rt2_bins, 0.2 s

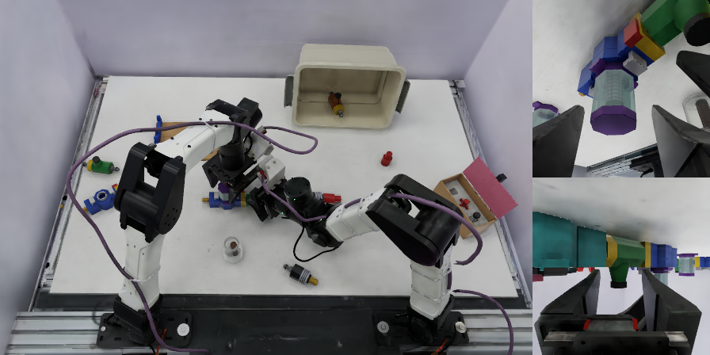R 322 58 51, 64 68 -35, -73 69 0, 51. L 321 141 74, -1 1 -100, -69 -73 0, 61. Camera -184 49 954, 52 -1 -85, -1 -100 1

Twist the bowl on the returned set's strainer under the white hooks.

0 128 128 128 128 128 128 116 128 128 128 128 128 128 88
